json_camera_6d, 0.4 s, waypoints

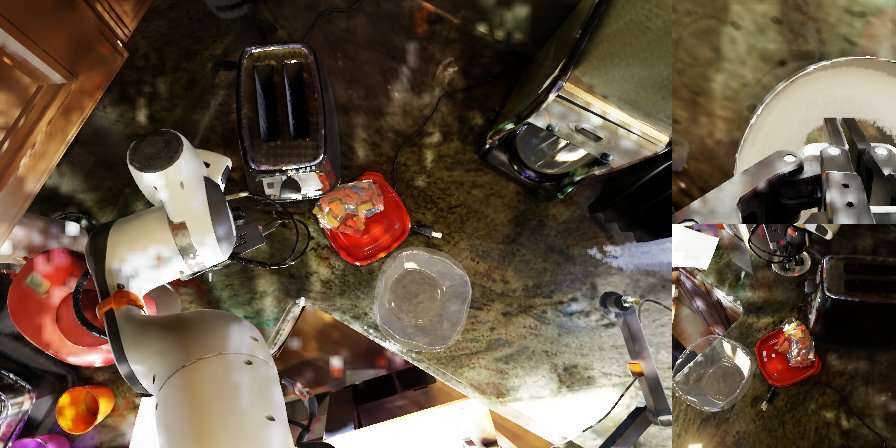R -216 35 946, 2 38 93, -89 42 -15, 6. Camera 996, 0 -14 -99
{"arm": {"position": [-0.216, 0.035, 0.946], "rotation": [0.446, 0.825, -0.346, -0.895, 0.420, -0.153], "gripper": 0.006}}

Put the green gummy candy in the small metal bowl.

{"arm": {"position": [-0.230, 0.033, 0.964], "rotation": [0.436, 0.834, -0.339, -0.900, 0.399, -0.175], "gripper": 0.000}}
